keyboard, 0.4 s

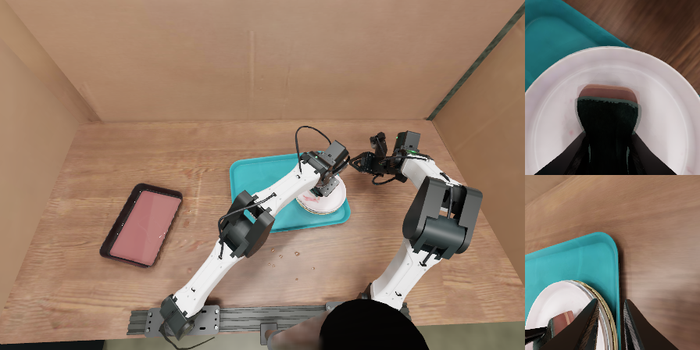R 332 754 481, -51 71 49, 84 54 9, 22. L 218 779 408, 31 91 28, 68 0 -73, 30. Camera 847, 1 87 50, 100 -1 0

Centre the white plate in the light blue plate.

L> w1 z33
